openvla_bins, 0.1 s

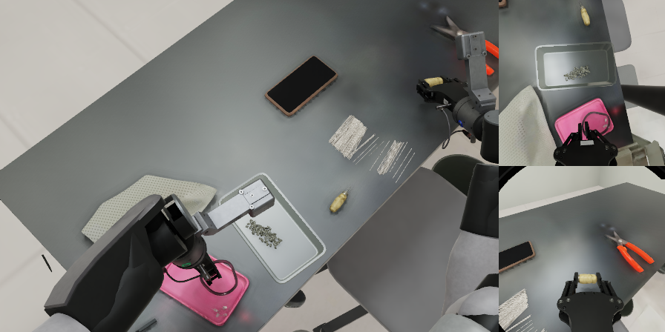R 385 -174 1088, -13 -47 87, 99 -14 7, 40. L -71 175 922, 14 35 93, 56 74 -37, 7. Camera 965, 0 -44 -90

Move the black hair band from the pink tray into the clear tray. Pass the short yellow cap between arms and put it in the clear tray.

126 129 127 130 128 127 0 132 127 129 128 129 126 0
